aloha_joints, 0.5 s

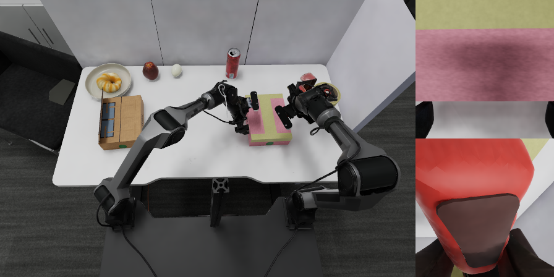R joints 10 76 -51 -23 41 -94, 325 -310 194, 51 -17 -85, 78 50 37, 31. L joints -49 143 -121 -18 54 50, 347 -145 51, 2 -42 -91, -100 -4 0, 99. Camera -187 14 934, 46 -1 -89, 0 -100 1
[-0.854, 2.489, -2.113, -0.320, 0.939, 0.878, 0.99, 0.181, 1.326, -0.882, -0.405, 0.709, -1.649, 0.31]

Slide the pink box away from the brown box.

[-0.819, 2.377, -2.008, -0.322, 0.964, 0.913, 1.00, 0.224, 1.341, -0.868, -0.448, 0.699, -1.575, 0.00]
